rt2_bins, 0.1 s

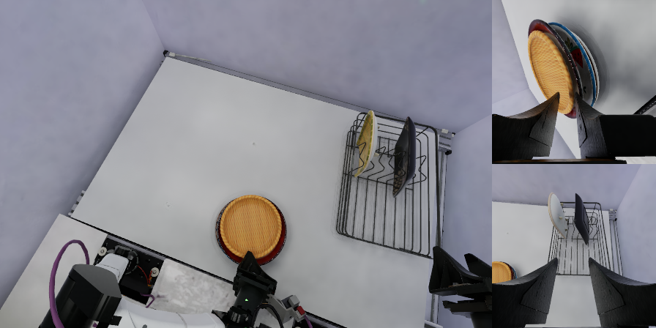R 263 -356 333, 96 11 -25, 11 -99 0, 48. L 131 -38 74, 76 -12 -63, -64 -11 -76, 24. Camera 159 -21 748, 32 12 -94, 33 -94 -1

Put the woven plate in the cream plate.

0 128 128 128 128 128 128 123 128 128 129 124 141 128 187
